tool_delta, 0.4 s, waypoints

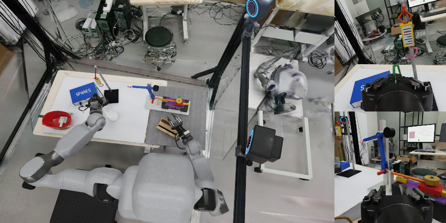R 30 1146 415, -52 21 83, 85 0 53, 34. L -493 1062 540, -32 45 84, 94 24 23, 6. Camera 1294, 1 93 36, 100 -1 0

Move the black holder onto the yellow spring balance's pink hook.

R501500501500501501501 L536506517498502499494
